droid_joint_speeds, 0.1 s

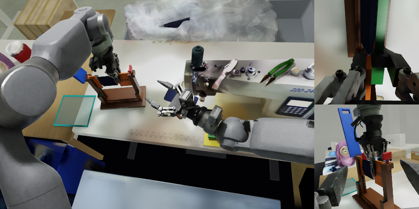R joints -157 -54 92 103 74 36 13, 515 145 248, 48 87 11, 88 -48 0, 77. L joints 122 72 -47 -53 116 -5 -69, 630 316 155, 0 1 -100, 100 8 0, 25. Camera 154 -2 870, 44 18 -88, 8 -98 -16

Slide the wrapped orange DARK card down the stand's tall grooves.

[0.00, 0.00, 0.00, 0.00, 0.00, 0.00, 0.00, 0.13, 0.06, 0.00, -0.01, 0.01, 0.00, 0.00, 0.05, 1.00]
